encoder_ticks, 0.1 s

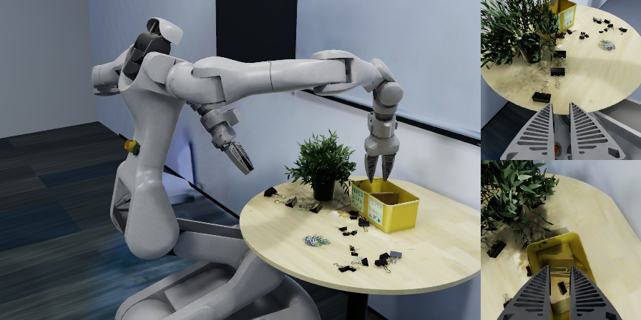R joints 32 -39 -112 -79 53 -45 44, 498 -156 136, 20 24 -95, 93 -36 10, 37. L joints 121 65 -42 -153 -62 59 -13, 186 159 112, 40 -48 -78, -76 -65 0, 29. Base. Camera -652 -1493 819, 41 84 -34, 90 -44 0
2407,1605,770,1150,2652,1531,2551,37,3429,2787,1572,310,1340,2715,1901,29,0,0,2048

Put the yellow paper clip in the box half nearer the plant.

2394,1613,774,1163,2652,1533,2542,34,3429,2787,1572,310,1340,2715,1901,30,0,0,2048
